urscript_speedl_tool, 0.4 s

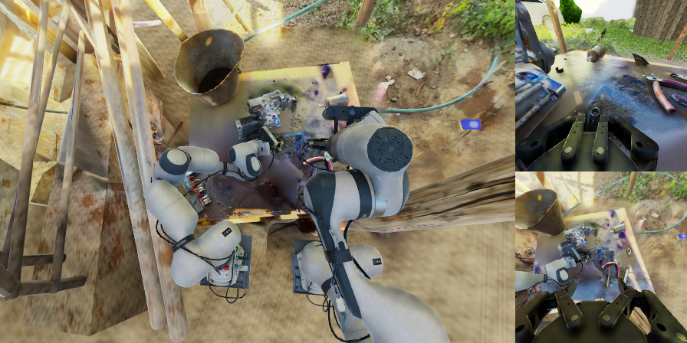R 206 618 305, 3 88 47, 100 1 -8, 89. L 104 1106 575, 73 49 47, 54 0 -84, 24. Camera 1136, -3 94 33, 100 3 0

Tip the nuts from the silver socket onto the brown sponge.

speedl(in_tool([0.000, 0.000, 0.000, 0.00, 0.00, 0.00]), a=5) # right
rq_move(1) # right
speedl(in_tool([0.001, 0.000, 0.000, 0.00, -0.01, 0.00]), a=5) # left
rq_move(255) # left
